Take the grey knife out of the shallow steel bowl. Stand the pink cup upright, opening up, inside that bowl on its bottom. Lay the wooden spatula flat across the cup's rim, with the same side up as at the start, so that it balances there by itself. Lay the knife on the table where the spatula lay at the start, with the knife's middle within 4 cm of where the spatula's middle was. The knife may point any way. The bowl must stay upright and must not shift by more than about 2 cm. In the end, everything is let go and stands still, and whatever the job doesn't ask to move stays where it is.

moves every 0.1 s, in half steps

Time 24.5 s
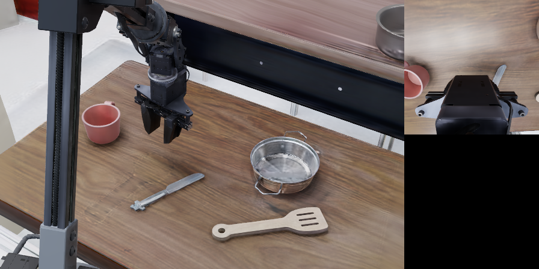C540 R483635407497600501419497558029

R434474546502462506500
R438480543502464504500
R444488537502468504500
R453494529500474504500
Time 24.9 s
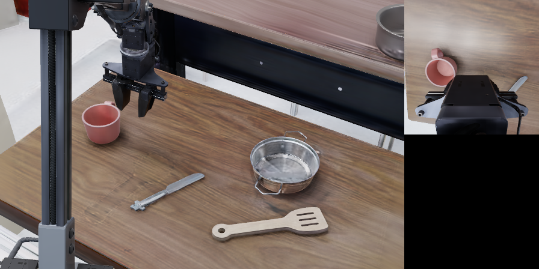C540 R473631415494600503408493538029

R465502522500482502500
R471508518500486502500
R475508513500490502500
R481506511500492502500
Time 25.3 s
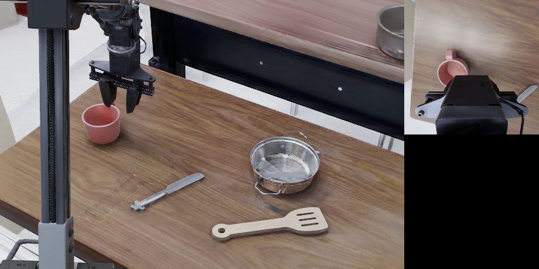C540 R468633418493600503405493530029

R486504509500494502500
R492506504
R494510502
R496512502
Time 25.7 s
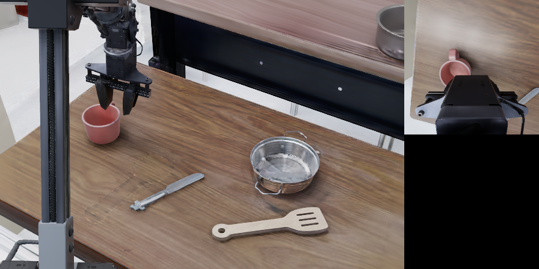C540 R467634419493600502405492529029

R496514502
R496510502
R498504502
hold
